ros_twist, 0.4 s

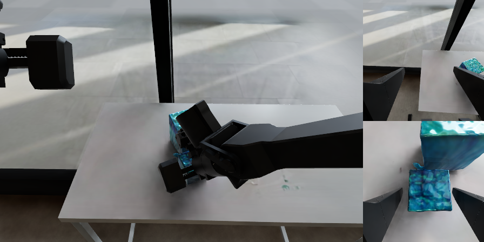R 356 -10 42, 51 20 -83, 37 -93 1, 86. L 353 254 311, 78 1 -63, 0 -100 -1, 86. Camera 52 38 493, 71 -4 -70, -5 -100 0

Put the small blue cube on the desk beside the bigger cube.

right_twist: {linear: {x: -0.042, y: -0.017, z: 0.155}, angular: {x: 0.00, y: 0.00, z: 0.00}}
right_gripper: {position: 0.086}
left_twist: {linear: {x: 0.000, y: 0.000, z: 0.000}, angular: {x: 0.00, y: 0.00, z: 0.00}}
left_gripper: {position: 0.086}
